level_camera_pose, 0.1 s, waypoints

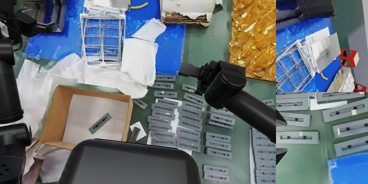R 278 804 204, -1 100 0, 30 0 95, 41. L -369 646 451, 41 59 70, 86 0 -50, 107. Camera 876, 0 98 22, 100 0 0
R569701301499600500530500595041 L408661363541559570586500450107

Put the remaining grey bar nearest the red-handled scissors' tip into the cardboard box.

R569707302499600500529501596042
